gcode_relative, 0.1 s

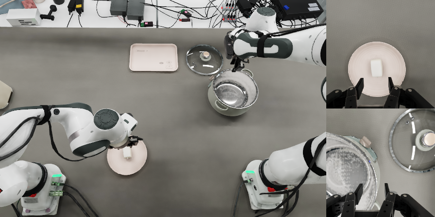R 551 -430 162, -1 0 -100, 100 -3 -1, 48. L 125 139 143, -1 0 -100, 12 -99 0, 54. Camera -77 -10 1032, 40 -3 -92, -2 -100 3

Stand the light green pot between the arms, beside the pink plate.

T1 G91 G1 X-0.8 Y-0.5 Z-13.9 A0.0 B0.0 C0.0 S47.7
T2 G91 G1 X10.6 Y9.6 Z4.1 A0.0 B0.0 C0.0 S53.9
